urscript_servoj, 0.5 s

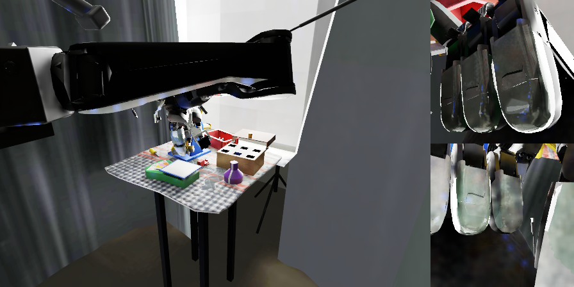R joints -16 -61 31 -77 -40 14, 335 -42 98, -32 56 -76, -89 -46 3, 9, tips 52 90 63, 57 58 69, 21 78 1, 33 77 -15, 45 76 -30. L joints 16 -73 102 -58 24 89, 543 152 89, -26 -79 -56, 96 -17 -21, 12, tips 29 -98 67, 31 -62 74, 12 -85 1, 27 -83 -11, 43 -81 -24. Camera -200 -564 416, 75 55 -37, 59 -81 0
servoj([-0.2852, -1.0702, 0.5410, -1.3488, -0.6922, 0.2422]) # right
rq_move(230) # right
set_thumb([0.052, 0.090, 0.063]) # right
set_index([0.057, 0.058, 0.069]) # right
set_middle([0.021, 0.078, 0.001]) # right
set_ring([0.033, 0.077, -0.015]) # right
set_little([0.045, 0.076, -0.030]) # right
servoj([0.2827, -1.2812, 1.7867, -1.0050, 0.4218, 1.5467]) # left
rq_move(223) # left
set_thumb([0.029, -0.098, 0.067]) # left
set_index([0.031, -0.062, 0.074]) # left
set_middle([0.012, -0.085, 0.001]) # left
set_ring([0.027, -0.083, -0.011]) # left
set_little([0.043, -0.081, -0.024]) # left

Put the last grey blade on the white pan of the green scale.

servoj([-0.4102, -1.1324, 0.5961, -1.4428, -0.5998, 0.2555]) # right
rq_move(255) # right
set_thumb([0.052, 0.091, 0.063]) # right
rq_move(255) # left
set_thumb([0.028, -0.099, 0.067]) # left
